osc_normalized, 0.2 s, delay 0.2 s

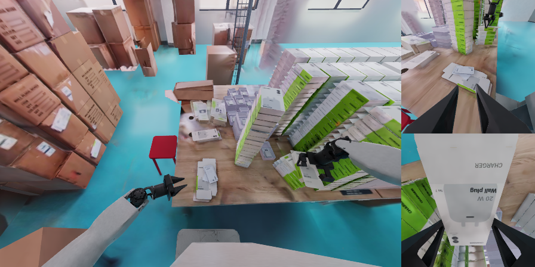R 447 -513 162, 8 -1 -100, 18 98 0, 90. L 364 149 137, 39 -87 -29, -91 -41 0, 34. Base. Head 0 52. Camera 159 62 804, 62 0 -78, 0 -100 0

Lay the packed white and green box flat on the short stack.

[-0.094, 0.105, 0.102, 0.007, 0.005, 0.005, -1.00, 0.000, 0.000, 0.000, 0.000, 0.000, 0.000, 0.25, 0.000, 0.000, 0.000, 0.000, 0.000]
